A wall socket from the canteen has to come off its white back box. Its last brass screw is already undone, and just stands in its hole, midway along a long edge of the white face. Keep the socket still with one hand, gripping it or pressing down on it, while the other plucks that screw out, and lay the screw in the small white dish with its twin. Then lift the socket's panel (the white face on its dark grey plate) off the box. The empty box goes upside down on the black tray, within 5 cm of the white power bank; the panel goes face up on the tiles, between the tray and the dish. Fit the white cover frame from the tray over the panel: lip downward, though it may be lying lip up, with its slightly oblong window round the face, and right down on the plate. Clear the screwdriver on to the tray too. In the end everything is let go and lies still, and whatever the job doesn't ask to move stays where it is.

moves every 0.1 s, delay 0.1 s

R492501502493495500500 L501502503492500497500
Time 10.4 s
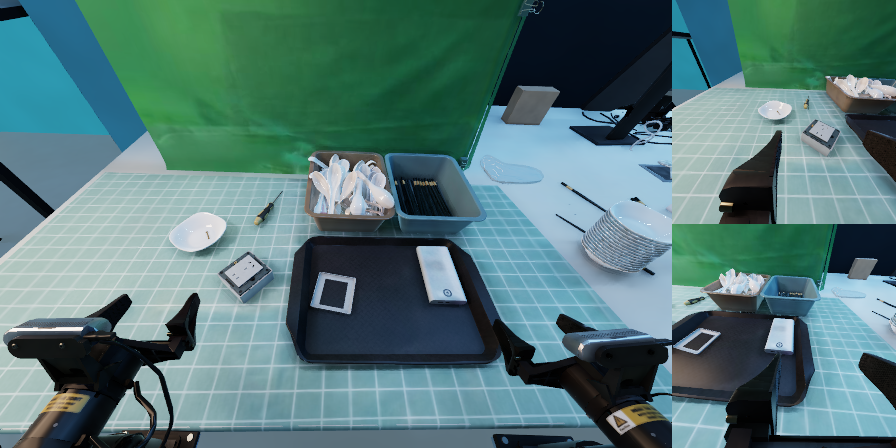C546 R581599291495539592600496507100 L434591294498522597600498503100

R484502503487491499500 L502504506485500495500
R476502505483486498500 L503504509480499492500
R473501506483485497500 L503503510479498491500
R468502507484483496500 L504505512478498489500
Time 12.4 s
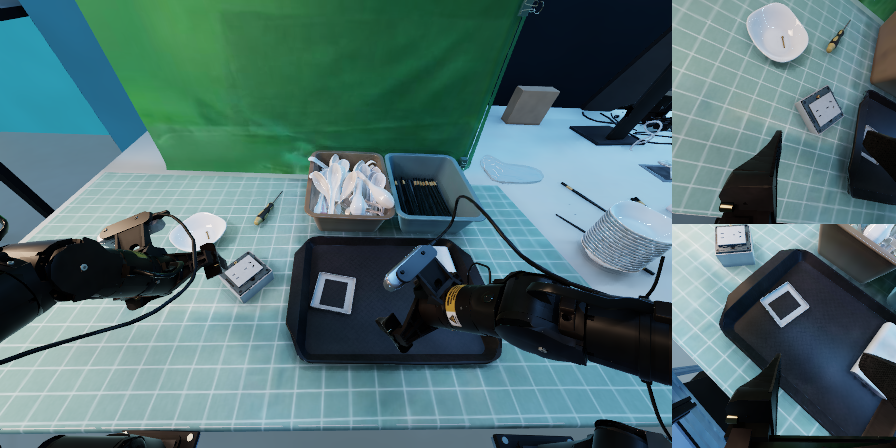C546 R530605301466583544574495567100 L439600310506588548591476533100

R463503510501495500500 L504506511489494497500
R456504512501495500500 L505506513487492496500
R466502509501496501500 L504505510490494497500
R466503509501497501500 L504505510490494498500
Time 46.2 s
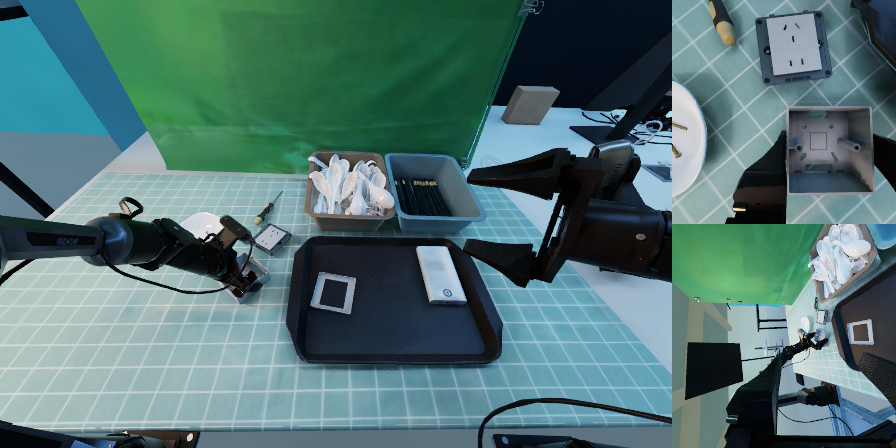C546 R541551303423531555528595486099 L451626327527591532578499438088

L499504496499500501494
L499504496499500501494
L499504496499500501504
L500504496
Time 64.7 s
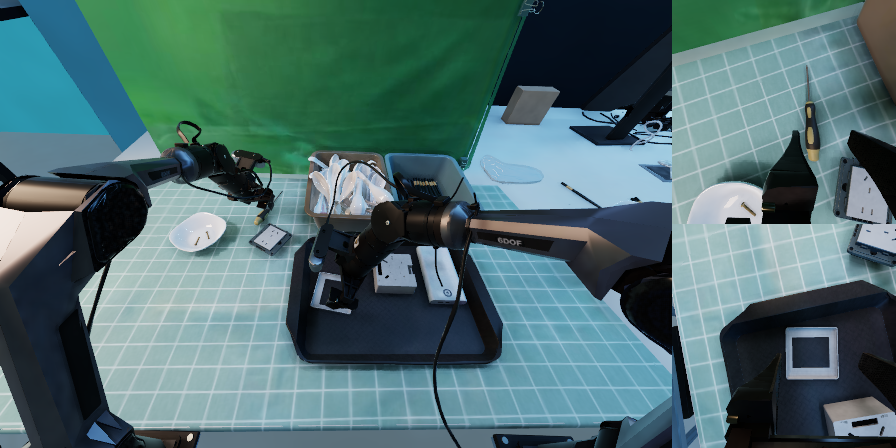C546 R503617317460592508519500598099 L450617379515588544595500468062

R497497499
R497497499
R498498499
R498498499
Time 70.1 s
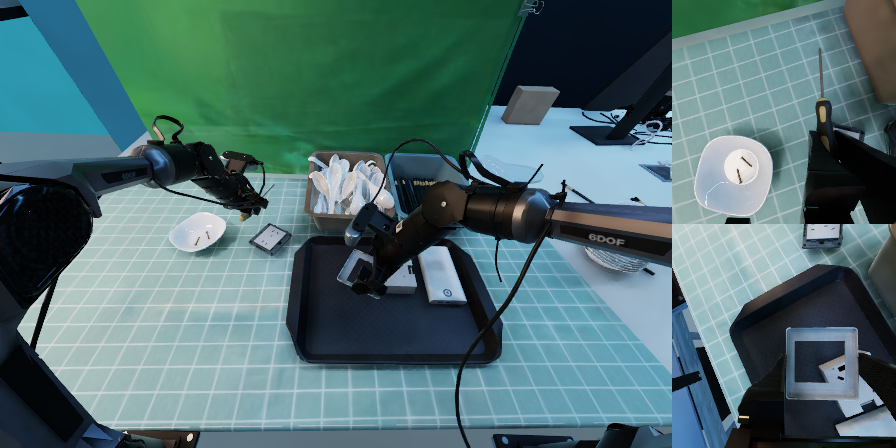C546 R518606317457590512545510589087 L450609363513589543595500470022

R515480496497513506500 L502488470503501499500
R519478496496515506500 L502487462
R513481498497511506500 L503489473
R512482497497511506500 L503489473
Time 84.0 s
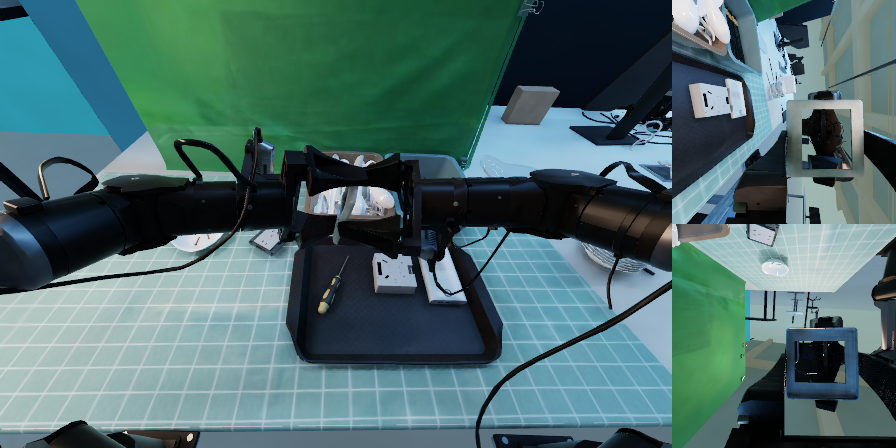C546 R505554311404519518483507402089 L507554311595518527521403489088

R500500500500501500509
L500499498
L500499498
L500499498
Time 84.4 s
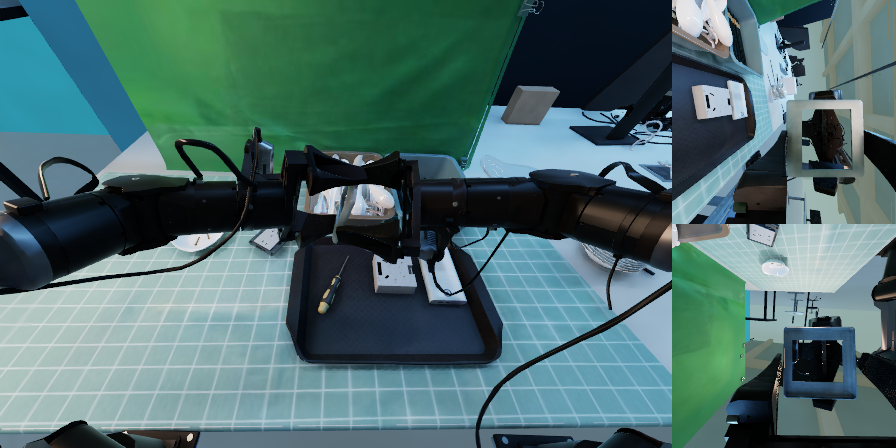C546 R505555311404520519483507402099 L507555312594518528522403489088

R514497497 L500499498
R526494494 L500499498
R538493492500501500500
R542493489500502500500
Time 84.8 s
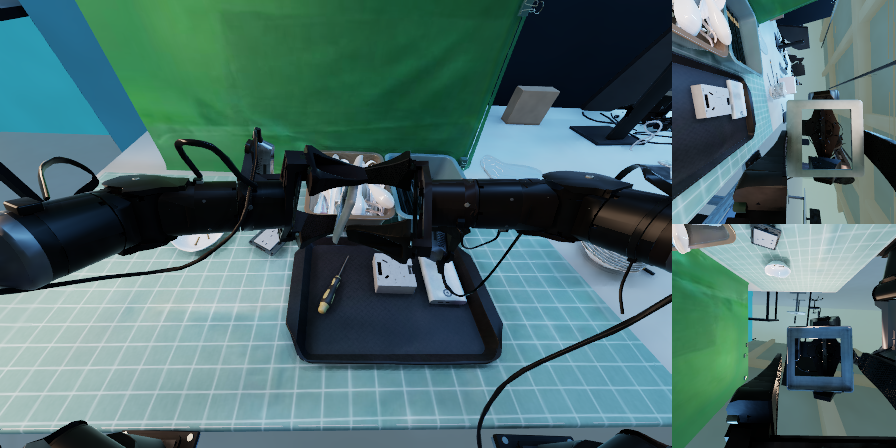C546 R510554311404519521480507402099 L507554311594518528522403489088

R531496490
R531499490501506500500
R536502491502511499500
R534502493502511499500
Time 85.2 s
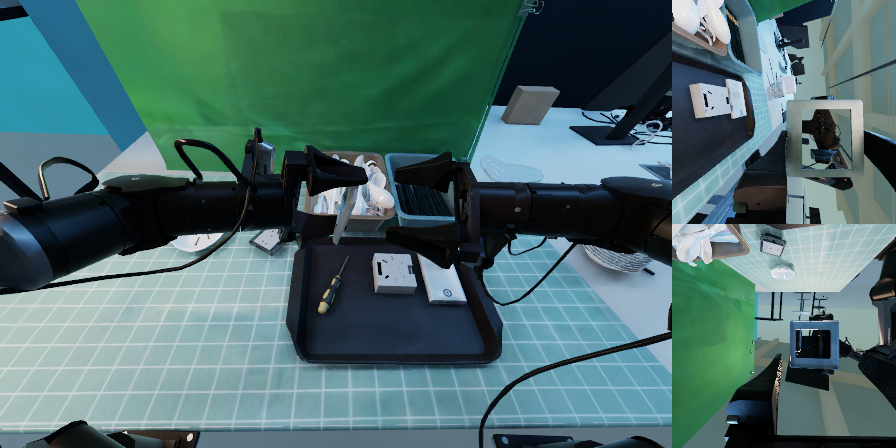C546 R522553309406519527474507404099 L507554311595518527521403489088

R535503493503513499500
R538504493503516499500
R528503494502512499500
R524502495503511499500 L492511507502501507500
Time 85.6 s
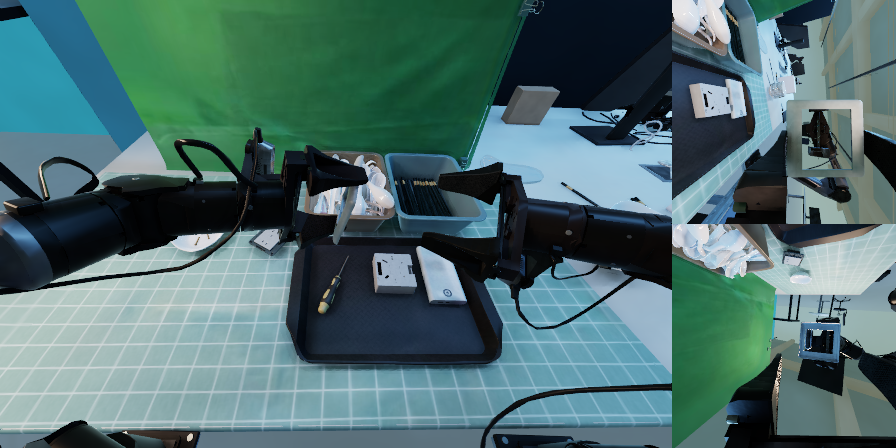C546 R534554307412519544457511410099 L507554311595518527521403489088

R524502495503511499500 L485522515504502513500
R518502496502509499500 L487519513504502512500
R508501496501504500500 L485522516504503513500
R502500497 L483524518505503515500
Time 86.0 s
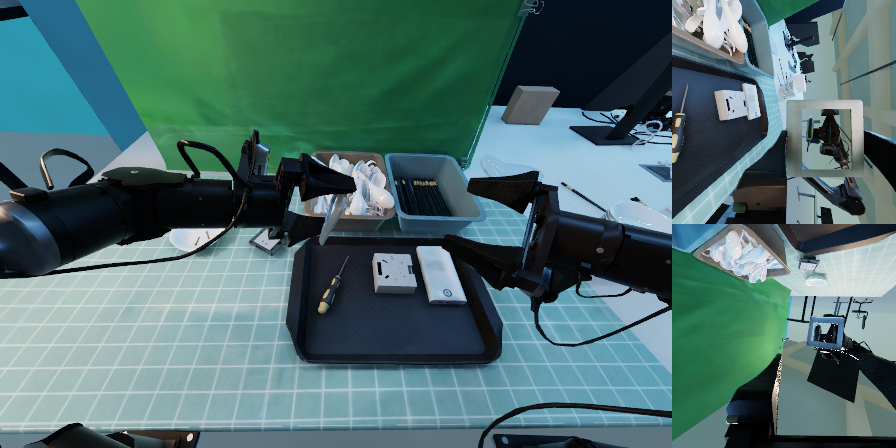C546 R541554307418518555447513416099 L503560314593527526532406486088

R501500498 L484522517505503514500
L482524519506503516500
R500500498 L480526521507503517500
R499500498 L483522519506503514500
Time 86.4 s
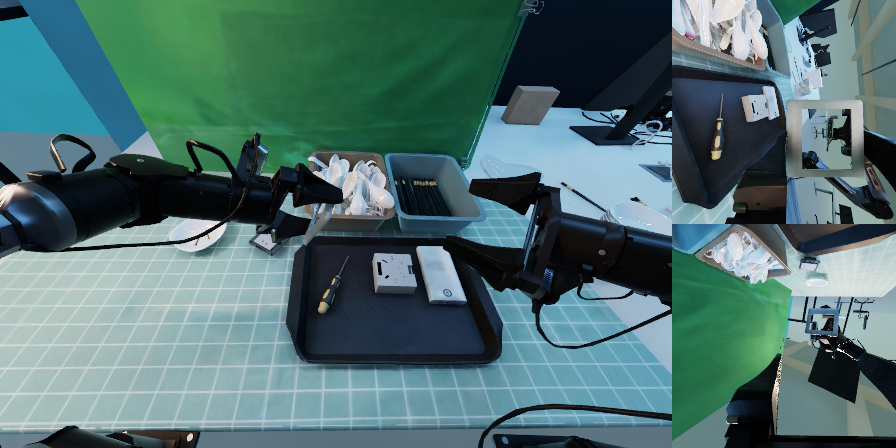C546 R541554307419518555446513417099 L497568320588541525546413481088

R499500498 L481525520506503515500
L480527521507503517500
L482523519506503515500
L481525521506503516500
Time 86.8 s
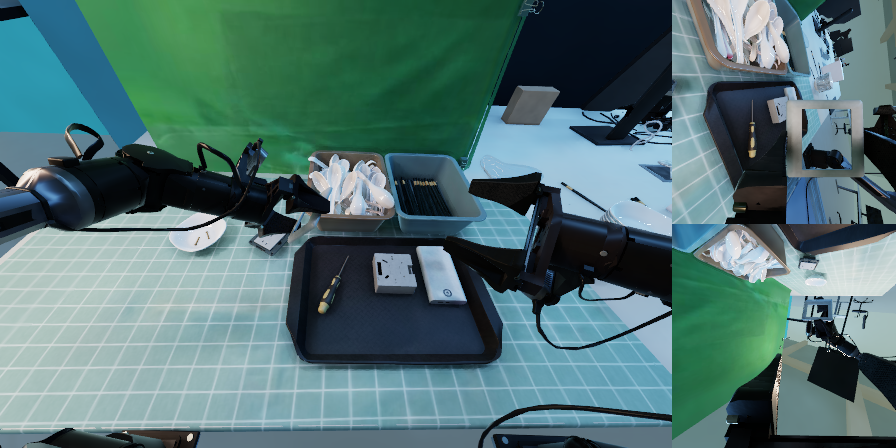C546 R541554306418517555447513416099 L491576325581554523558423474088

L478526525507502517500
L481523523507501515500
L479525525508501516500
L477526527508502518500
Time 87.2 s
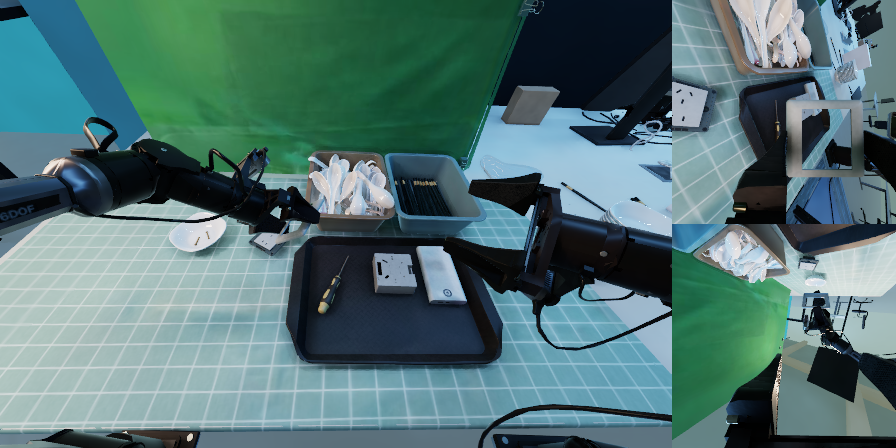C546 R541554306418517555447513416099 L485584329573565522568435468088

L479522525508501516500
L478524526508501517500
L477526528509501518500
L480522525508501515500
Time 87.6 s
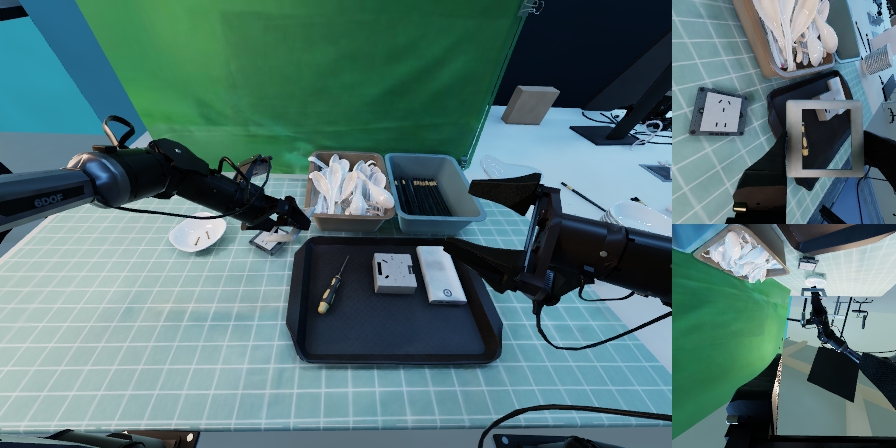C546 R541554306418517555447513416099 L479593335561576523577449462088

L479524526508502516500
L477525528509502517500
L480521526508502515500
L479522527509502516500
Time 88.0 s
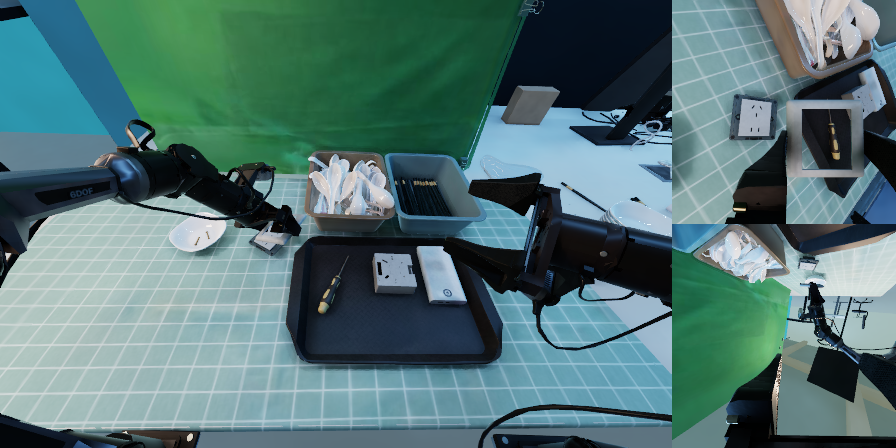C546 R541554306418517555447513416099 L472602341548584526583466457088

L478524528509502518500
L481520525508502515500
L483519524508502514500
L486516522508501512500
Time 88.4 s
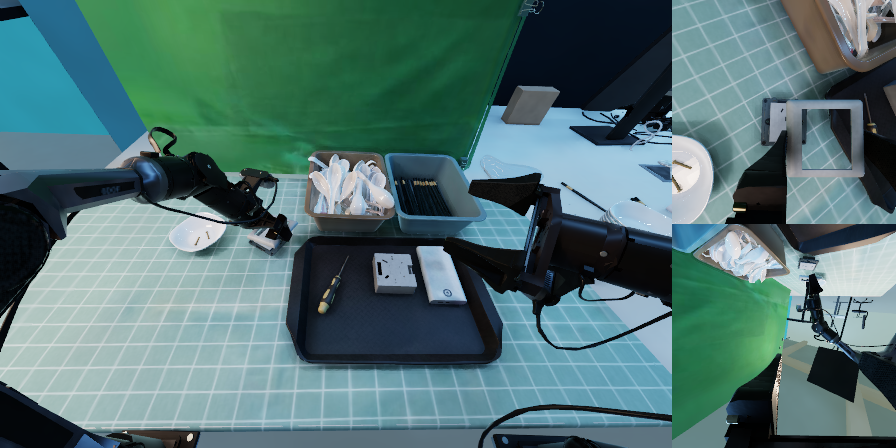C546 R541554306418517555447513416099 L465610347534590528586483451088

L487515522508501511500
L489512520507500509500
L492508517506500507500
L496506514505499504500
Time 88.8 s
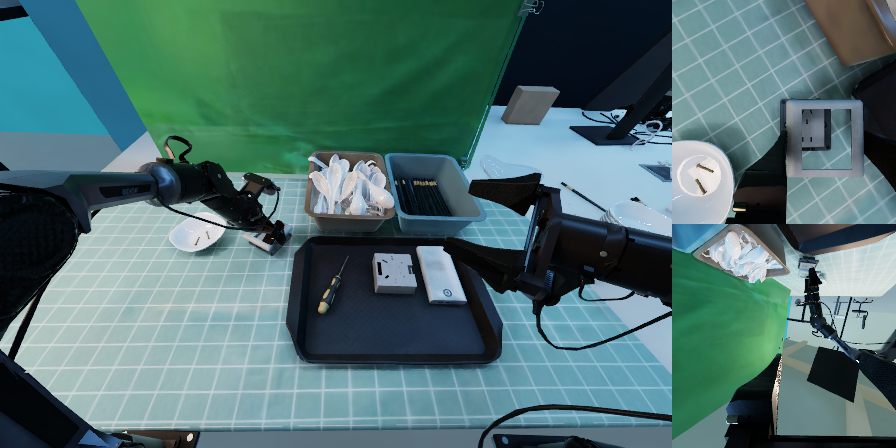C546 R541554306418517555447513416099 L461616350524592531586495449088

L499506512505499502500
L501506510504499501500
L501506509504499501500
L501508507503500501500
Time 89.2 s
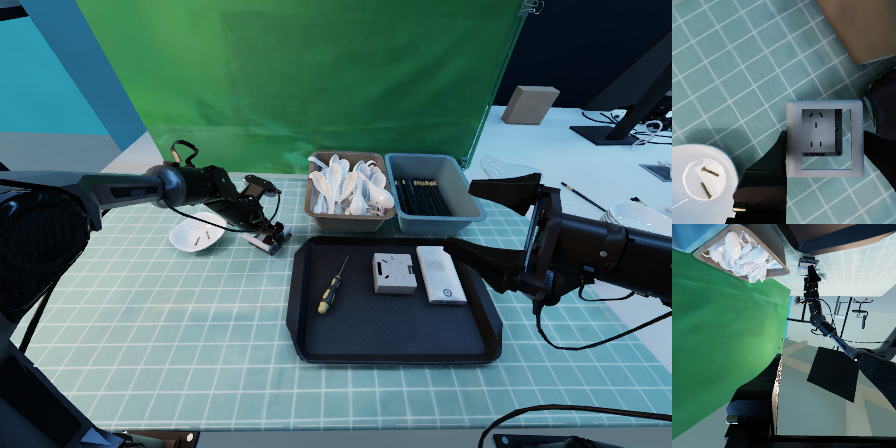C546 R541554306418517555447513416099 L460618352522592533586498449088

L501508506503500501500
L501507505
L501504504
L502501504
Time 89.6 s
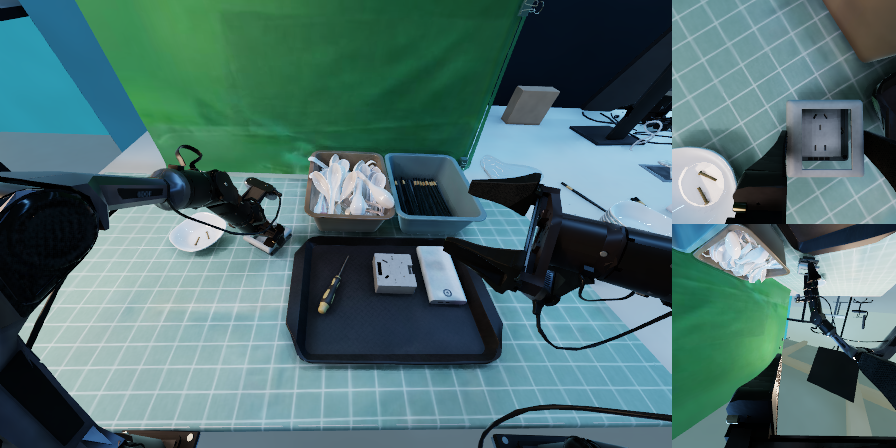C546 R541554306418518555447513416099 L460621353521592533586499449088

L502501504
L502500504
L502500504
L502500504
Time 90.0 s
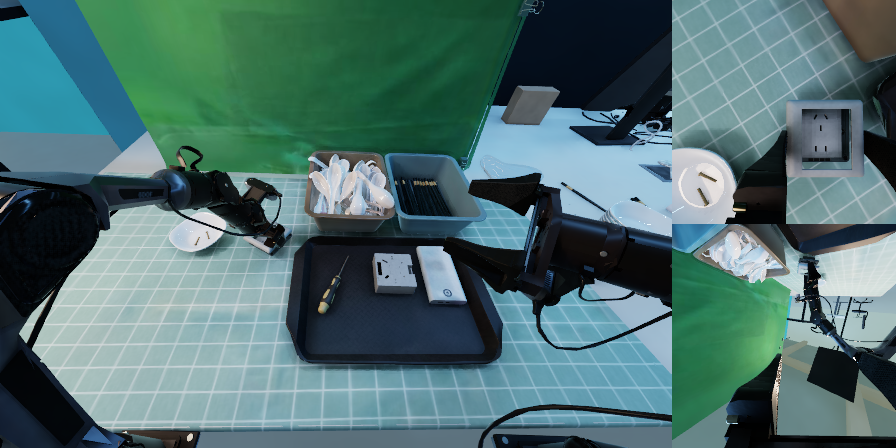C546 R541554306418518555447513416099 L460621353521592534586499449088

L501501502
hold
hold
hold
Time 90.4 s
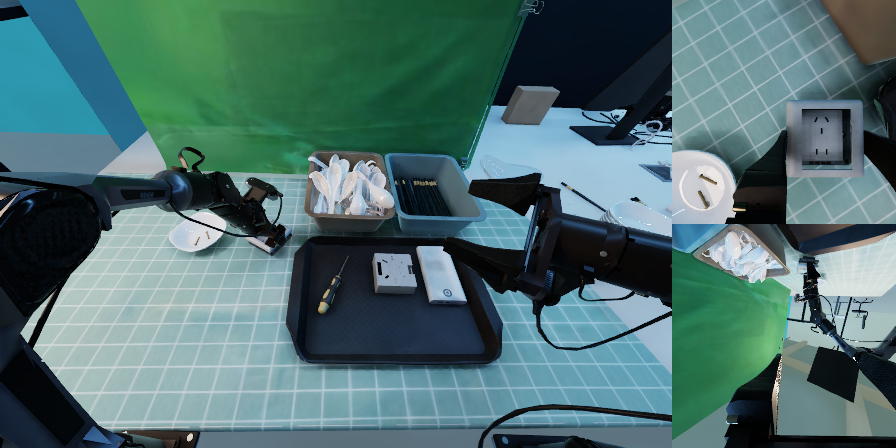C546 R541554306418518555447513416099 L460621354521591535586500449088

hold
L501503500
L502505500
L502507499
L501507499
L501508500
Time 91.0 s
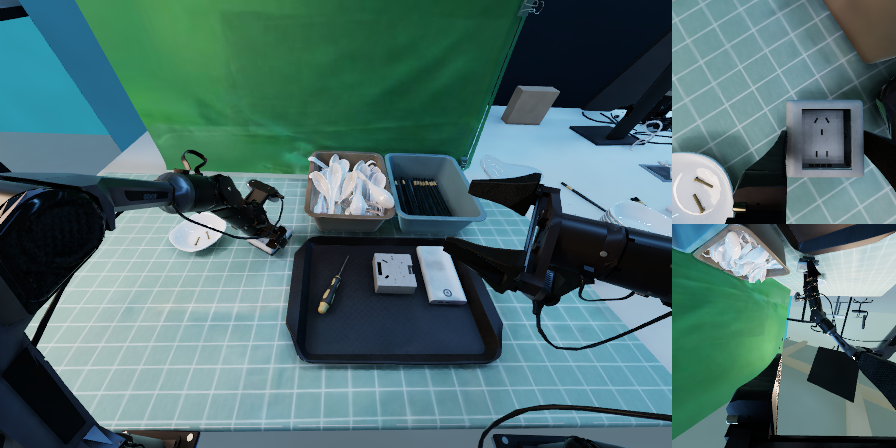C546 R541554306418518555447513416099 L461622353521591535586500449088

L500505500
L500502500
hold
hold
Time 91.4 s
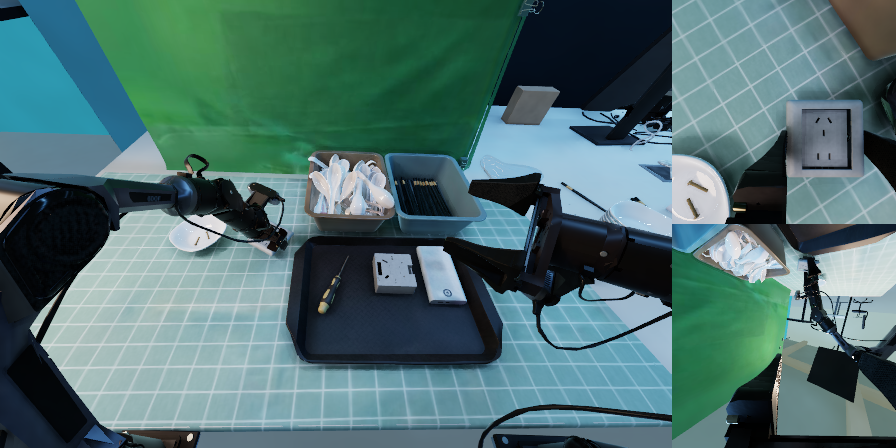C546 R541554306418518555447513416099 L461624353521591535586500449088

hold
L500501500
L500502500
L500503500
L500504500
L500504500
L500504500
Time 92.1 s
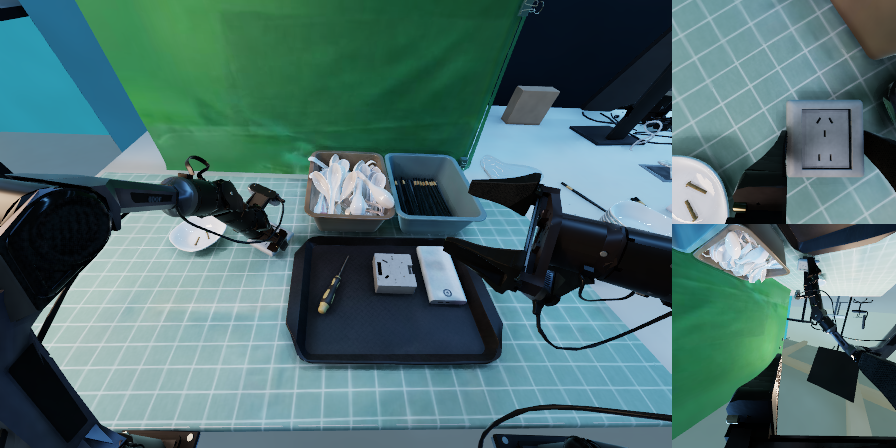C546 R541554306418518555447513416099 L461625353521591535586500449088

L500504500
L500504500
L500503500
L500502500
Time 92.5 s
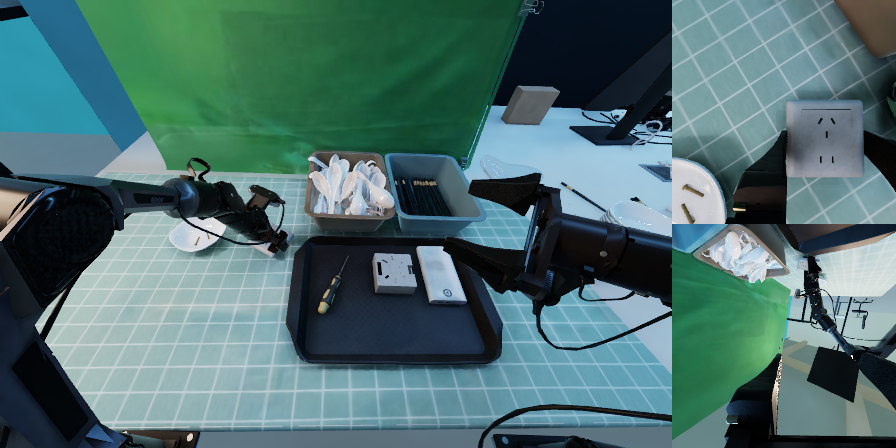C546 R541554306418518555447513416099 L461626353521591535586500449088

hold
hold
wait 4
L500501500500500500514
L500501500500500500513
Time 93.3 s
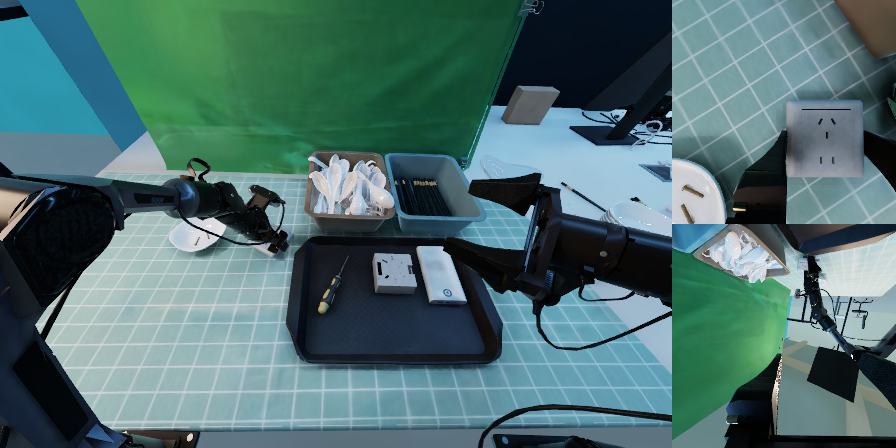C546 R541554306418518555447513416099 L461626354521591536586500449089

L500501500500500500509
hold
L500498500
hold
L500485500
L500471500
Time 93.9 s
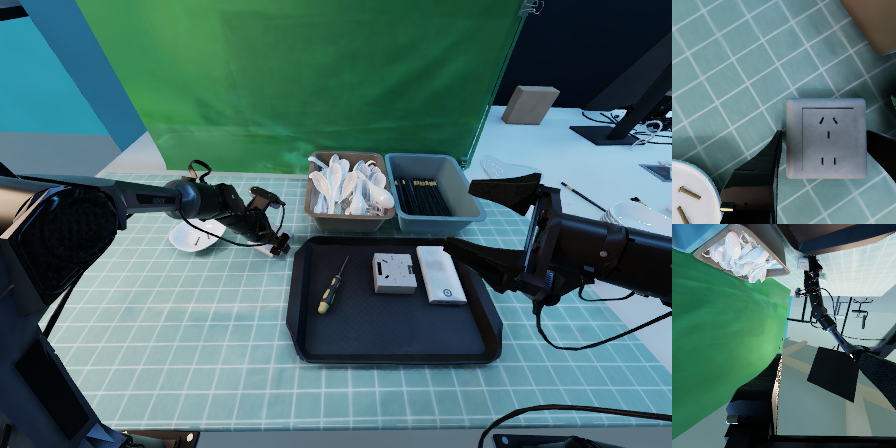C546 R541554306418518555447513416099 L461627353521591535586500449099

L498454491
L496442484
L494447480
L493456481
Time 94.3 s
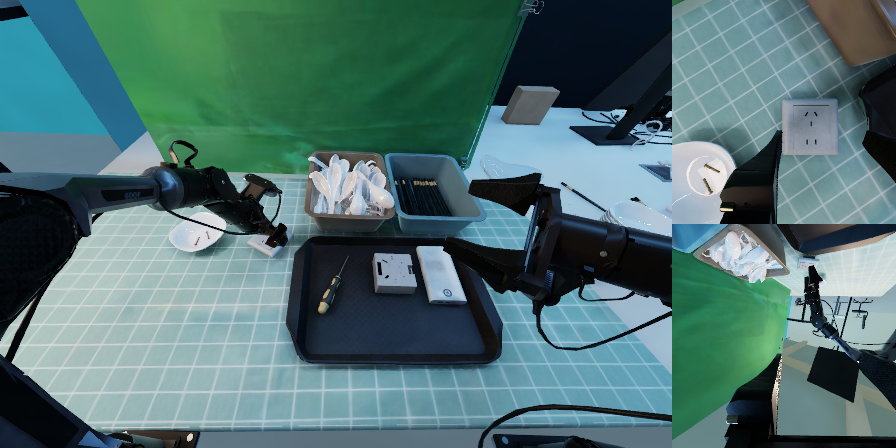C546 R541554306418518555447513416099 L461614350521591536586500449099

L494474488
L496487493
L496494497
L496496499
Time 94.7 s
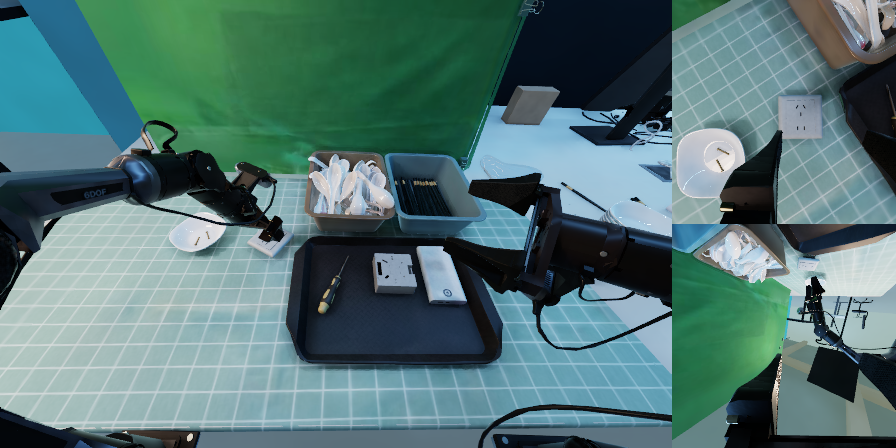C546 R541554306418518555447513416099 L461606347522591536585500448099

L496496499
L496496499
L497496500
L498496501
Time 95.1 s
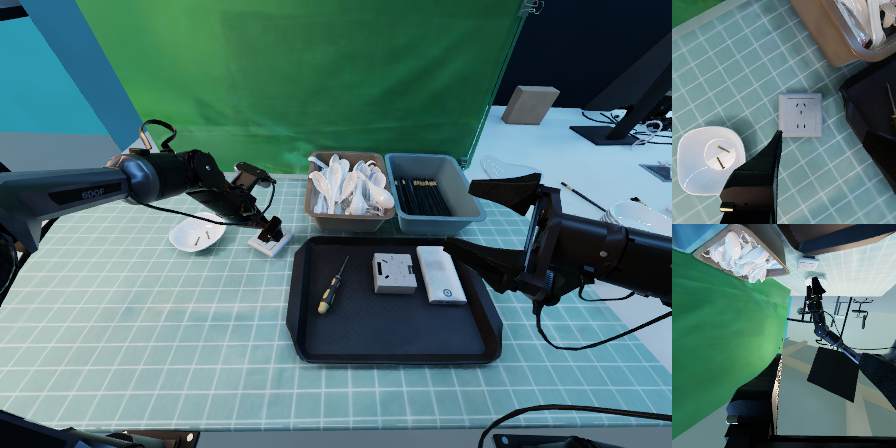C546 R541554306418518555447513416099 L460606346521591535586500448099

L499497501
hold
hold
hold
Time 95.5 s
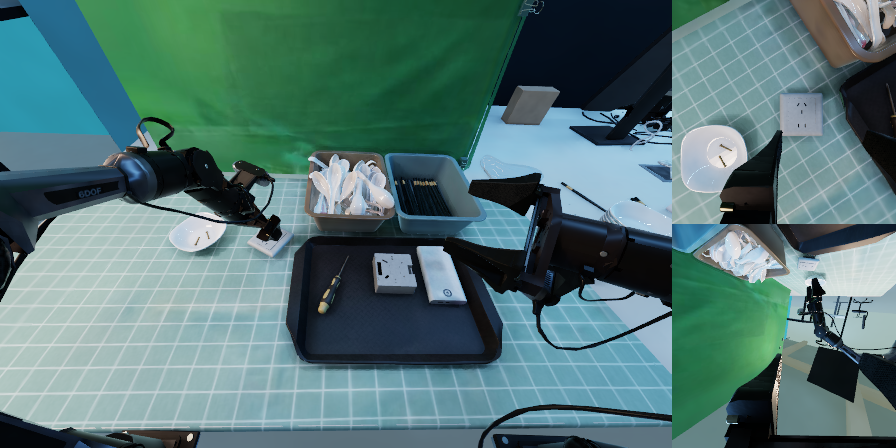C546 R541554306418518555447513416099 L460605346521591535586500449099

hold
hold
hold
hold
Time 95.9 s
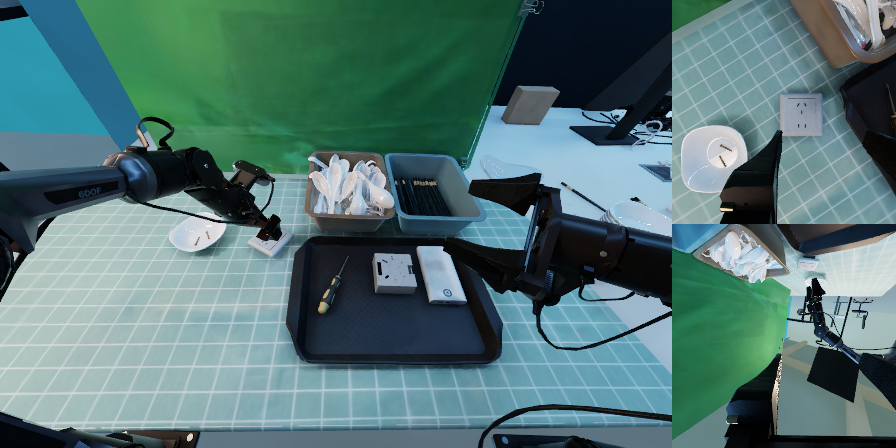C546 R541554306418518555447513416099 L460605346521591535586500449099

hold
hold
hold
hold
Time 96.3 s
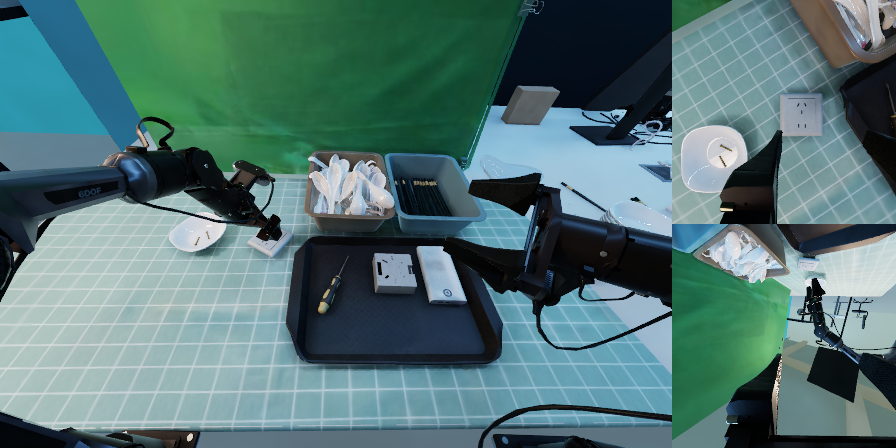C546 R541554306418518555447513416099 L460605346521591535586500449099

hold
hold
hold
hold
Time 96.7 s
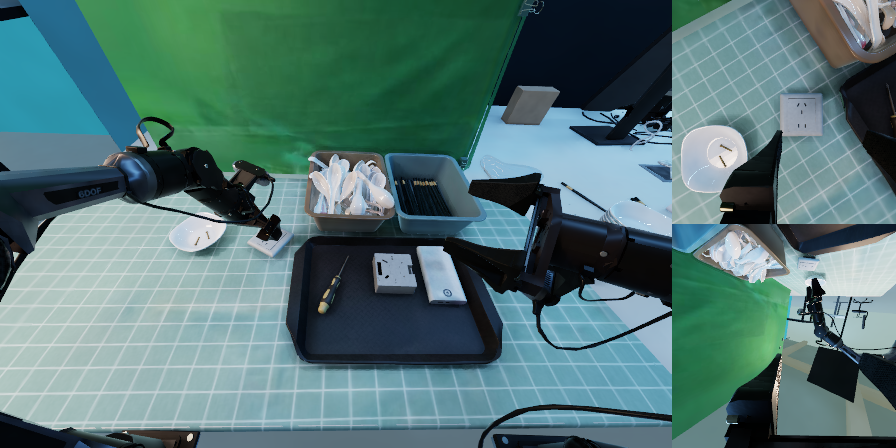C546 R541554306418518555447513416099 L460605346521591535586500449099

done
